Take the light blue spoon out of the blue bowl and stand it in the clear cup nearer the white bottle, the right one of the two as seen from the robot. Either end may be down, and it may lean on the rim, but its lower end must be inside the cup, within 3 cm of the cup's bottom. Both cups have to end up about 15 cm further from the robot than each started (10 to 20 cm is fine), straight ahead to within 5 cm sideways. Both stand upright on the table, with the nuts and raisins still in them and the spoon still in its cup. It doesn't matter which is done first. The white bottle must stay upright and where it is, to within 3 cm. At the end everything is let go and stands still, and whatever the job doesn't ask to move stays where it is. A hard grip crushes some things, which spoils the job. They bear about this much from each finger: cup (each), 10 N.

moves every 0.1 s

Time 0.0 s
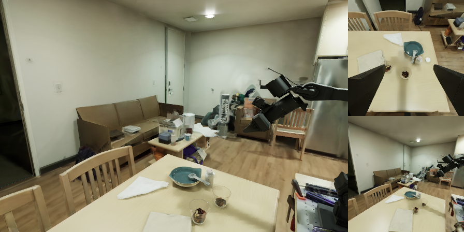C514 R578561422438567541555500583087

R496504500
R484517501497501498500
R467535501495501497500
R454553497494502496500
R448568491493503494500
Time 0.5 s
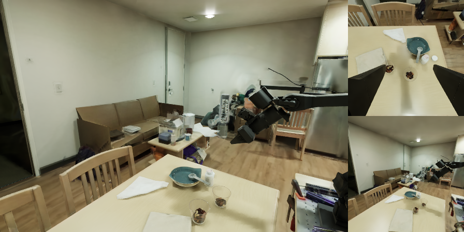C514 R564577422442572538556502583086

R447580481493503493500
R451590471494503493500
R460594464496503493500
R472592460497503494500
R484583461498503495500
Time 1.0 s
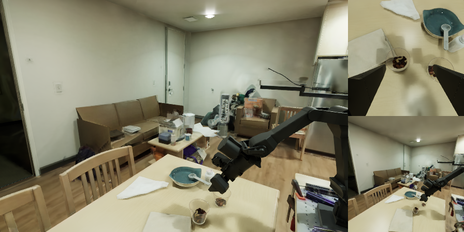C514 R545622405453581535561501580086

R494571465499502495500
R500554473500502496500
R502533483
R502513494
R501502500
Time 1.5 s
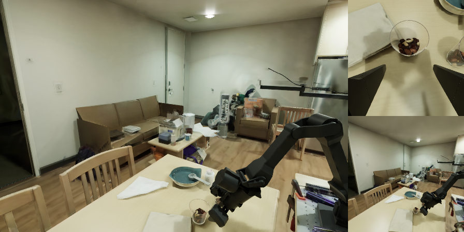C514 R545641395457583536563499578086

hold
hold
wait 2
R499502501500500500460
R498505501500500500460
R497510503501500500464
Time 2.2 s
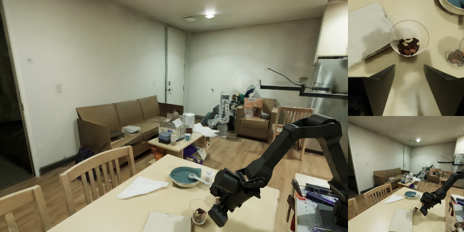C514 R544642396457583536563499578051

R495512504501500500485
R495513504500500499506
R495512504
R496513504
R496513504
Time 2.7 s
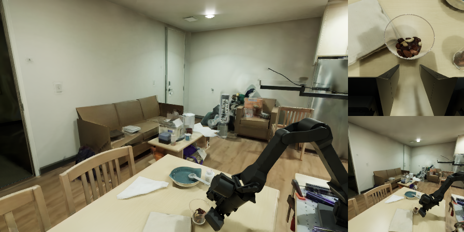C514 R542648398458583536563498578034

R494512505
R493510506
R491507507
R490504508
R489501508
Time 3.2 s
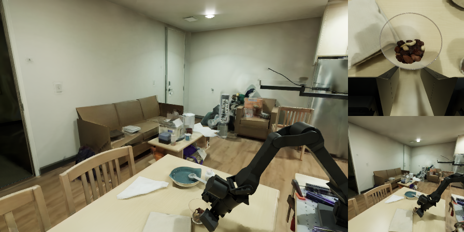C514 R538652401458583536563498578034

R490501509
R490500509
R490500508
R489500509
R490501509
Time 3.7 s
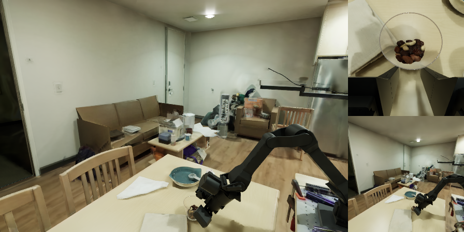C514 R533652405458583536563498578034

R489500508
R490500508
R490500509
R490501509
R489501509
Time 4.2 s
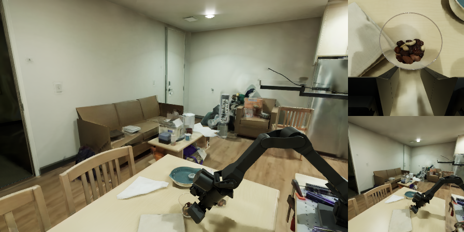C514 R527652410458583536563498578034

R489500509
R489499508
R490501508
R489500508
R489500509
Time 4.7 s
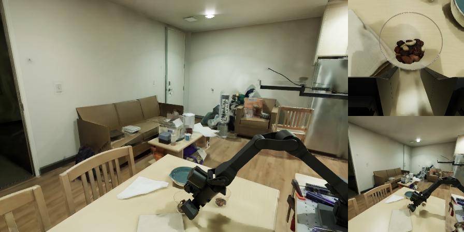C514 R522652414458583536563498578034

R489500509
R490501509
R489500508
R489500509
R489500509
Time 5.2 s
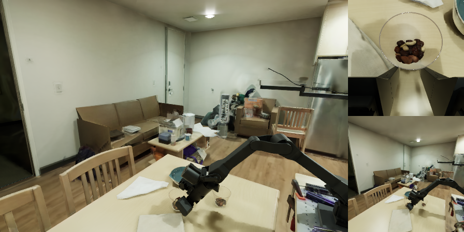C514 R516652419458583536563498578034

R490501509
R489500508
R490501508
R490501508
R490501509
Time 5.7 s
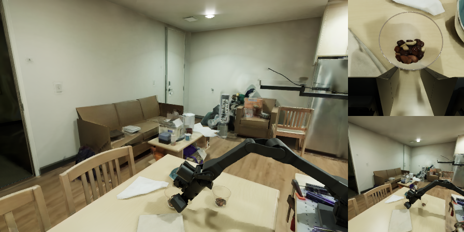C514 R511652423458583536563498578034

R502485498
R514470488
R520463482
R520462482
R514478491
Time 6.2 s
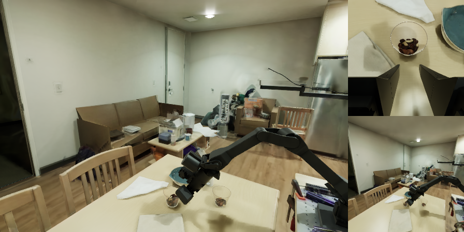C514 R517637418458583536562498578034

R504492497
hold
hold
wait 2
R502501500
R507501503
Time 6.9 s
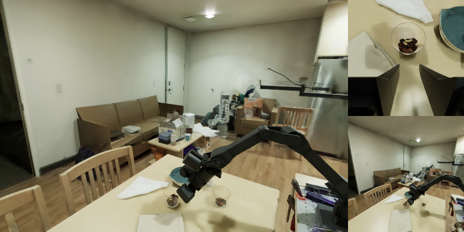C514 R518637417458584536562498578034

R515502507500499500500
R521501510500498500500
R529502511499497499500
R535503511499497499500
R540503510500496499500
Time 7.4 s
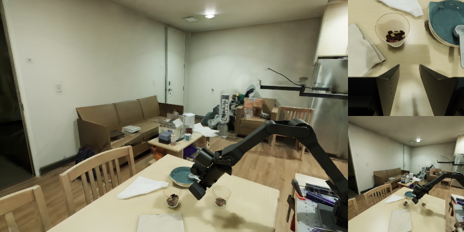C514 R531637423458584533560498580034

R544504510500496500500
R548504507500496500500
R550504504500496500500
R551506500499496500500
R550506498500496500500
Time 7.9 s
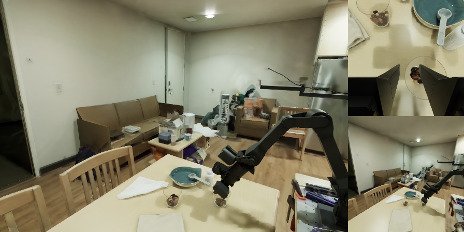C514 R553638425455584530555499584034

R548506494500496500500
R544505493500496501500
R538504492500497501500
R531503492
R523503493501498500500
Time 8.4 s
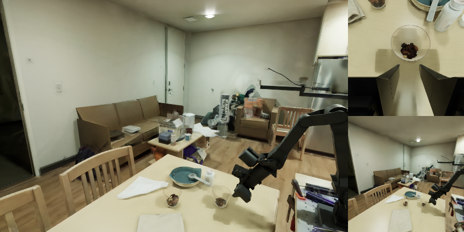C514 R574640422453584528550500587034

R513501496
R505500499
hold
hold
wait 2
R499503500
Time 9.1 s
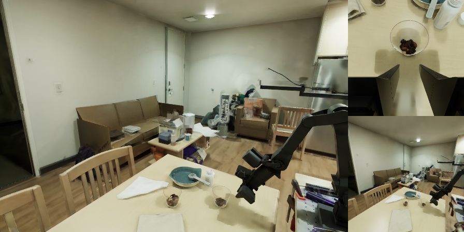C514 R576640422452583528548499587034

R498506502
R496509503500499501500
R495511504500498501500
R495513505500498500500
R495513505500498500500
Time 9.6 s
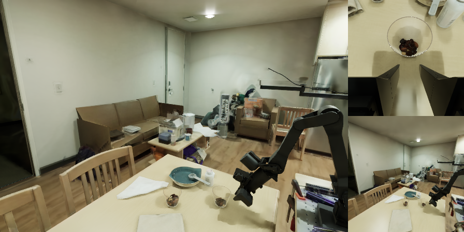C514 R575646423451583527547499588034

R494512505500498500500
R495513504499498500500
R494512505
R493511506500498500500
R490506507
